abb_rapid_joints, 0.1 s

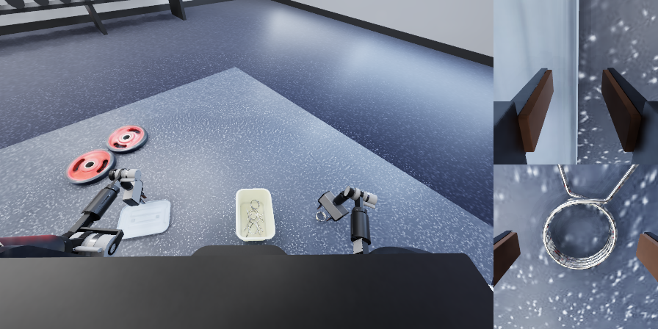R joints 109 -89 -62 -64 -8 81 37, 477 -500 51, 0 0 -100, -89 -46 0, 74. L joints -106 -82 95 -59 -9 74 -100, 566 590 49, 1 0 -100, 99 17 1, 31. Torso joints 173. Base. Camera 136 -1 1028, 58 -3 -81, -1 -100 3
T_ROB_R: MoveAbsJ [108.9,-89.1,-62.3,-63.6,-8.1,81.3,37.3], vmax, fine, tool0;
T_ROB_R: g_MoveTo 74.0;
T_ROB_L: MoveAbsJ [-105.9,-82.3,94.6,-58.5,-8.9,73.7,-99.7], vmax, fine, tool0;
T_ROB_L: g_MoveTo 30.6;
Set_torso [173.0];
Set_base [0.0,0.0,0.0];

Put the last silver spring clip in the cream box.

T_ROB_R: MoveAbsJ [109.0,-89.0,-62.3,-63.2,-8.1,81.0,37.4], vmax, fine, tool0;
T_ROB_L: MoveAbsJ [-106.1,-82.3,94.7,-57.9,-8.9,73.3,-99.6], vmax, fine, tool0;
T_ROB_L: g_MoveTo 28.6;
Set_base [-0.1,-0.1,0.0];
